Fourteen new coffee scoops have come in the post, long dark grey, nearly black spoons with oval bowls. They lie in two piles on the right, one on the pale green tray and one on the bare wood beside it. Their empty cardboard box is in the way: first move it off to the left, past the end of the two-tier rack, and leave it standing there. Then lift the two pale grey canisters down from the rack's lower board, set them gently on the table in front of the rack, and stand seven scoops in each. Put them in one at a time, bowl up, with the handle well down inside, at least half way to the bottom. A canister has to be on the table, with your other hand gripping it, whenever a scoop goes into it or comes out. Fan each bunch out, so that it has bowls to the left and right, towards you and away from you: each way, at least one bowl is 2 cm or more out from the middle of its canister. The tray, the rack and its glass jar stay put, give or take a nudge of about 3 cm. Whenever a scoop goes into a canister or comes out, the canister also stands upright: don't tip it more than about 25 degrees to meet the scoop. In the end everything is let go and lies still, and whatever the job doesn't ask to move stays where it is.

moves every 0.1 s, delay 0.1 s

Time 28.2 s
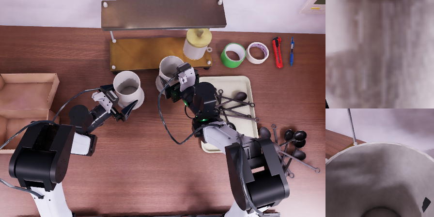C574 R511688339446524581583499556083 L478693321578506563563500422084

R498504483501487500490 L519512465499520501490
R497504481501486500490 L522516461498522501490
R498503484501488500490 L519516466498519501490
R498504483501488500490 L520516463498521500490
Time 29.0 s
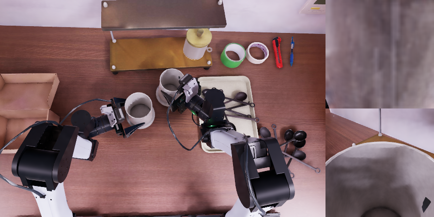C574 R511692330431524568570499571083 L487693305594504533533504406084

R498512490500493500490 L520524461495520501490
R499511493499494500490 L515522469495515501490
R500517494497495500490 L511524474495512501490
R501520494496496500490 L508527478494510501490
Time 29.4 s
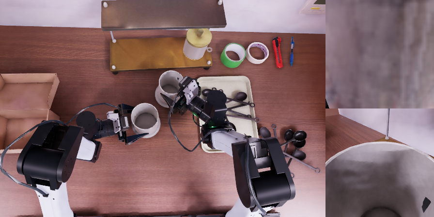C574 R510690328427521565565496576083 L492695297598504518518505402084

R501523494496497500490 L508529479494510501490
R501523494495497499490 L508525481495509501490
R500523495495498499490 L506522485496507501490
R501522496495498499490 L505521489497505500490
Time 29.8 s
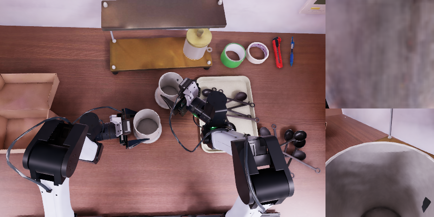C574 R510692327425521563564496577083 L493699293599505512512503401084

R501523497495499499490 L504522491496504500490
R501522497496499500490 L504523492495504500490
R501521497496499500490 L504521493495504500490
R501520496495499500490 L504517493496503500490
